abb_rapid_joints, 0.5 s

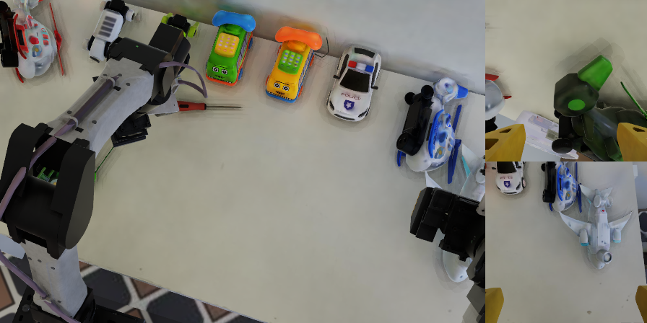R joints -14 76 98 -84 -6 -10, 272 -274 325, 48 0 -88, -2 -100 -2, 94. L joints -5 113 82 -65 -31 45, 349 285 84, -4 52 -85, -79 -54 -29, 63. Camera 42 -46 1061, 28 9 -95, 29 -96 0
T_ROB_R: MoveAbsJ [-13.6,76.2,98.2,-83.8,-6.4,-10.0], vmax, fine, tool0;
T_ROB_R: g_MoveTo 94.0;
T_ROB_L: MoveAbsJ [-5.0,113.2,82.1,-64.9,-30.8,45.0], vmax, fine, tool0;
T_ROB_L: g_MoveTo 63.4;

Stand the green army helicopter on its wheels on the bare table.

T_ROB_L: MoveAbsJ [-2.6,114.5,76.3,-57.1,-30.9,47.6], vmax, fine, tool0;
T_ROB_L: g_MoveTo 62.8;
